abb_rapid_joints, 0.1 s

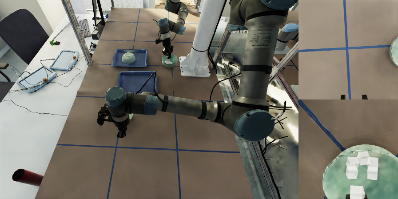R joints 19 -57 102 -74 122 122, 238 -5 101, -26 34 -91, -65 -75 -10, 22. L joints -90 -93 -94 -86 -136 0, 525 790 249, 3 0 -100, -6 -100 0, 29. Camera 382 1126 999, 2 -59 -81, -100 -3 0
T_ROB_R: MoveAbsJ [19.5,-57.3,102.0,-73.7,121.9,122.4], vmax, fine, tool0;
T_ROB_R: g_MoveTo 21.7;
T_ROB_L: MoveAbsJ [-90.1,-93.5,-94.3,-85.9,-136.2,0.4], vmax, fine, tool0;
T_ROB_L: g_MoveTo 29.4;

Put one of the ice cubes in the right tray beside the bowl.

T_ROB_R: MoveAbsJ [21.2,-56.8,104.1,-76.7,123.5,121.7], vmax, fine, tool0;
T_ROB_R: g_MoveTo 0.1;
T_ROB_L: g_MoveTo 29.6;
